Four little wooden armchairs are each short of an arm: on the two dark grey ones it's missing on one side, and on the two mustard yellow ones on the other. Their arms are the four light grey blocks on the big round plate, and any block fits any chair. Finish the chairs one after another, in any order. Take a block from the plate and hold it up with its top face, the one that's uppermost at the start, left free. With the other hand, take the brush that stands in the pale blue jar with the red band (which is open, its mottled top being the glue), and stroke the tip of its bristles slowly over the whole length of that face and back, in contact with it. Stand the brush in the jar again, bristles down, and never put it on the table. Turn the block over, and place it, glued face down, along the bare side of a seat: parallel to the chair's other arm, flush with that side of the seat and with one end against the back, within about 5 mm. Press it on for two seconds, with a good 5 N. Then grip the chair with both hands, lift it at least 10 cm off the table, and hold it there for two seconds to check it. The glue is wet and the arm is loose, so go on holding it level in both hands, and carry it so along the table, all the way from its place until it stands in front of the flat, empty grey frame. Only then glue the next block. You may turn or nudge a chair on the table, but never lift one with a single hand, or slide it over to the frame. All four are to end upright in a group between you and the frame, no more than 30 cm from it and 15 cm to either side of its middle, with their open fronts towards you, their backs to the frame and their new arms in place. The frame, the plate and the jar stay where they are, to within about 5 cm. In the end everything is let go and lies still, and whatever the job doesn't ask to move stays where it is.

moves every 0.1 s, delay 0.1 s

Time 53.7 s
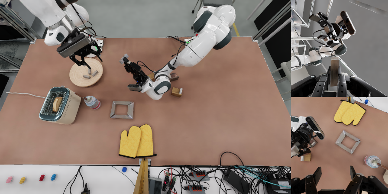C569 R429627347527594482415515450070e355561466 L466626360443426534564433461017e588613392

R456521491508516498492
R457522490508516498492
R459522490508516498493
R460523489508516498500
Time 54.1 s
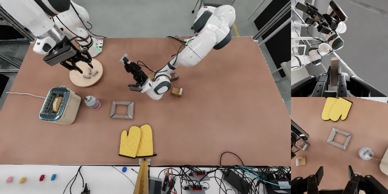C569 R415633343525595484408519466062e354561466 L466626360443426534564433461017e588613392

R461523487508516498500
R461525486509516498500
R461526484509516498492
R461526482509516499492
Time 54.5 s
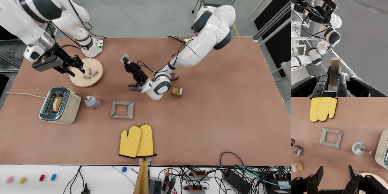C569 R402638340524596486404522483062e354561465 L466626360443426534564433461017e588613392

R461526481509516499493
R462526481509516499500
R462525480509516498500
R462524478509516498500
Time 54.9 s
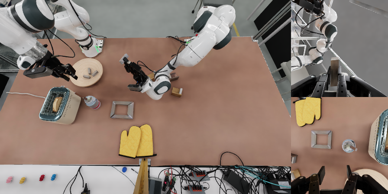C569 R389645336523597489403523501055e355561461 L466626360443426534564433461017e588613392

R474517482507512499500
R480521483506510499494
R486525484506508499494
R488527485505508499494
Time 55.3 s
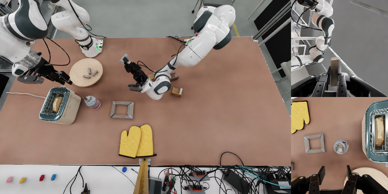C569 R380651333523597492404524514052e356561456 L466626360443426534564433461017e588613392

R488527484504507500500
R491521485503505500500
R496519487502503500500
R500516489
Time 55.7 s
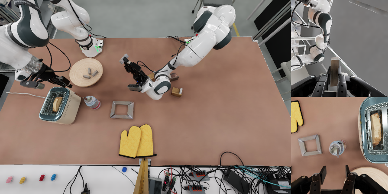C569 R377658331522597494405523521049e357562452 L466626360443426534564433461017e588613392

R501515489
R502514491
R503514492
R503515492
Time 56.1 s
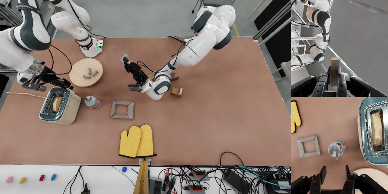C569 R376661330522597495405523522049e358562449 L466626360443426534564433461017e588613392

R504516493
R504514494
R504512495
R504509496
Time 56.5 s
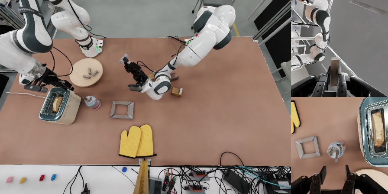C569 R377663329522597495405523523049e359562448 L466626360443426534564433461017e588613392

R503508496
R502506497
R501505498
R501503499
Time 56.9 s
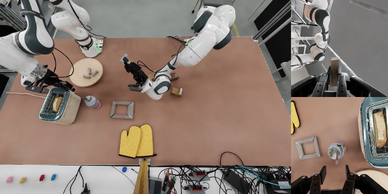C569 R377665328522597495406523524049e359562447 L466626360443426534564433461017e588613392

hold
hold
hold
hold
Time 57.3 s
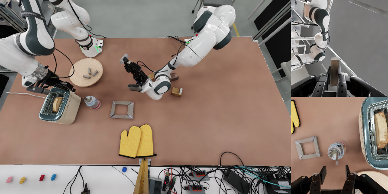C569 R378666328523597495405523522049e359562446 L466626360443426534564433461017e588613392

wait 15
R501507498500503500500
R502516495500506500500
R504526495500506500500
R505535495501506501500
R504531496502505501500
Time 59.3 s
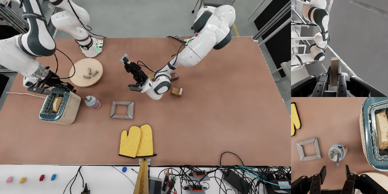C569 R378668327524597493406525524049e360563445 L466626360443426534564433461017e588613392

R504531496502504502494
R504528496501503501494
R505526496501503501495
R504522498
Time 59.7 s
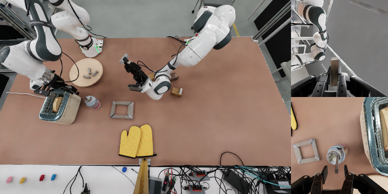C569 R380675327523597493407524526043e361563442 L466626360443426534564433461017e588613392

R503519498
R502517498
R502517498
R502518498
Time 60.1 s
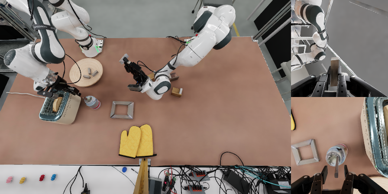C569 R380678326523597492407524527043e362564440 L466626360443426534564433461017e588613392

R502519498
R502518498
R502515498501500501491
R501512498501500501491
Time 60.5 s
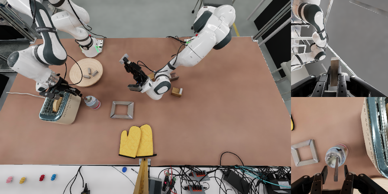C569 R381681326523597493407524528043e363564439 L466626360443426534564433461017e588613392

R501510498501499501492
R500508498
R500508498
R500508498
R500507498
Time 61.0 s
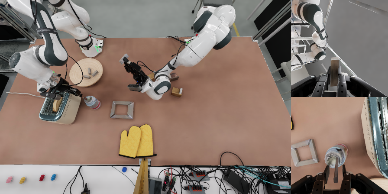C569 R381682326523597493407524528034e363564438 L466626360443426534564433461017e588613392

R500506498
R500503497
R499500497
R499498498500500500490
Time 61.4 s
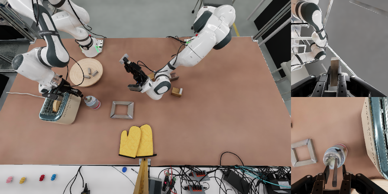C569 R381684326522597494407523528034e364565437 L466626360443426534564433461017e588613392

R499497498500501500490
R499498499500501500490
hold
hold
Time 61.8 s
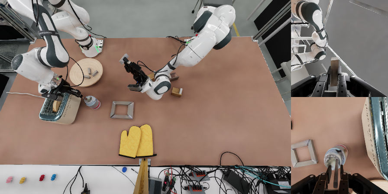C569 R381684325522597493407523528024e364565437 L466626360443426534564433461017e588613392

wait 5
R501500502500500500476
R501500502500500500476
R501500502500500500478
R501500502500500500493
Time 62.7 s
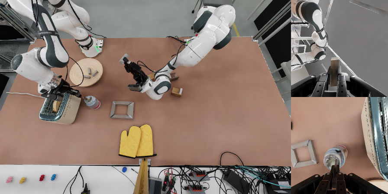C569 R381684325522597493407523528008e364565437 L466626360443426534564433461017e588613392

R500500502500500500493
R500500502500500500493
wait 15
R497487503
R493475504
R491455504
R489438504
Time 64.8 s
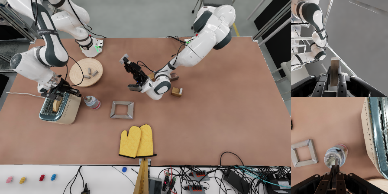C569 R381682326523597493407524528008e363564439 L466626360443426534564433461017e588613392

R490426502
R491421499
R493422496
R494425494
